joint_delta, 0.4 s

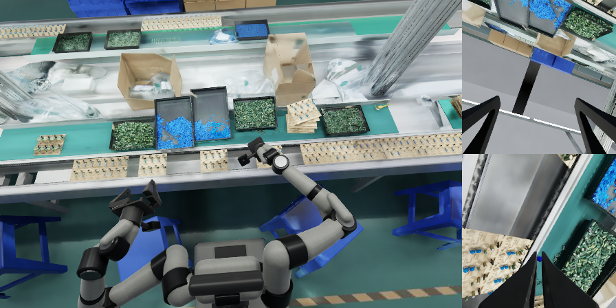R joints -49 60 -47 -115 -25 12 -56, 539 -155 70, 49 18 -85, 73 46 51, 5. L joints 33 75 126 -134 22 -47 -84, 279 256 376, 92 1 -39, -14 94 -32, 89. Camera 38 -25 1090, 43 -2 -90, -7 -100 -2

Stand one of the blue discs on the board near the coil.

R463599477529303137499498 L500500500500500500500499
